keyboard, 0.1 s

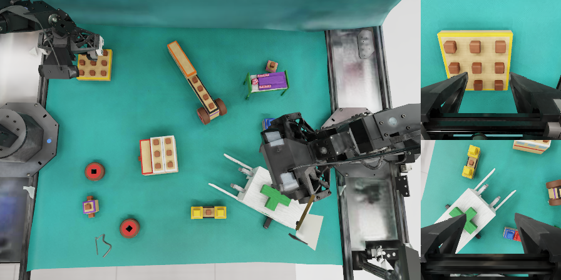R 146 549 50, -41 90 -13, -30 0 95, 65. L -324 775 379, 0 100 0, -100 0 0, 53. Camera 826, 5 98 18, 100 -5 0

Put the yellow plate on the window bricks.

L> f4
